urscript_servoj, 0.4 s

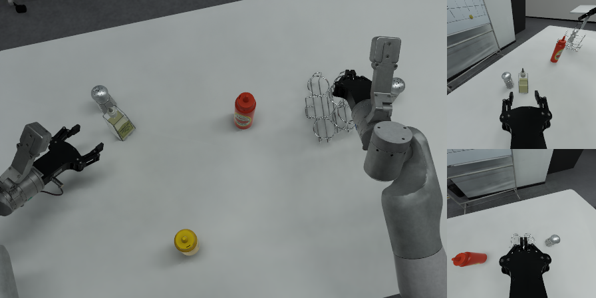R joints 1 18 2 -116 44 57 -37, 506 -328 188, 79 -19 -58, -25 -97 -2, 3. L joints -15 32 6 -73 -10 13 -58, 527 238 118, 56 -68 -47, -78 -63 -1, 61. Camera 172 23 1030, 28 -7 -96, -24 -97 0
servoj([0.0136, 0.3063, 0.0406, -2.0223, 0.7634, 0.9968, -0.6379]) # right
rq_move(244) # right
servoj([-0.2679, 0.5661, 0.0984, -1.2729, -0.1685, 0.2235, -1.0203]) # left
rq_move(36) # left

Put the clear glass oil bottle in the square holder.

servoj([-0.1019, 0.4639, 0.0062, -2.1228, 0.8038, 0.9663, -0.4758]) # right
rq_move(255) # right
rq_move(38) # left
